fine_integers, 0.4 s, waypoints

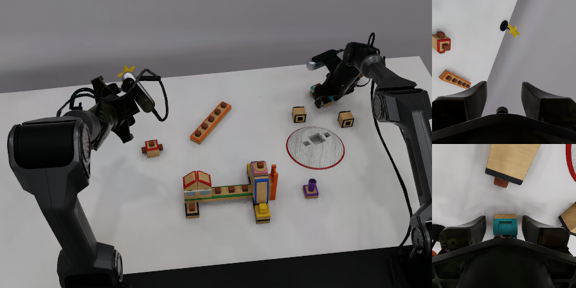R 593 -279 18, 31 14 -94, -41 91 0, 53. L 404 259 237, 84 -19 -51, 54 37 76, 44. Camera -489 151 1047, 68 -7 -73, -11 -99 0
59274,-27897,1779,-5809,27422,1053,5347,40412,25933,23714,12942,17064,5029,4352

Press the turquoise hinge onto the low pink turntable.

59344,-27776,1803,-5828,27389,1048,4961,40407,25930,23720,12935,17078,5034,4396
